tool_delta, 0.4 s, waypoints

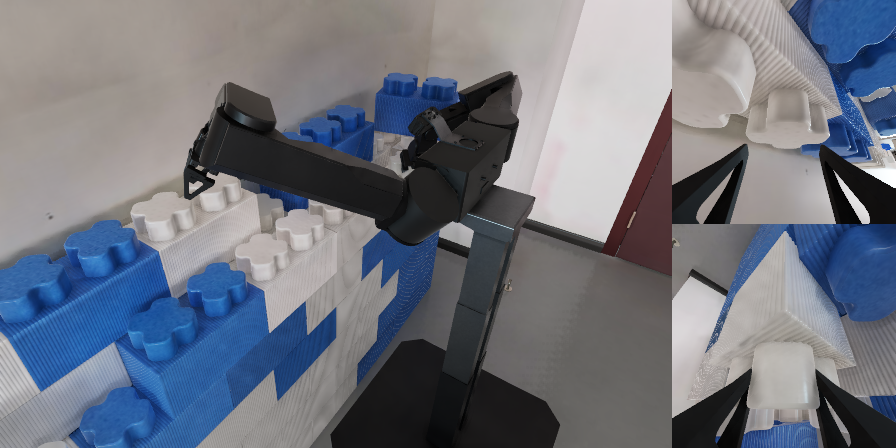R 275 748 1450, -12 83 55, -98 -3 -18, 55. L -331 495 875, -53 84 -8, 16 1 -99, 72. Camera 1640, 0 56 83, 100 0 0

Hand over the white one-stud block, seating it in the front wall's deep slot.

R513513549501504499485 L500500500500500500501
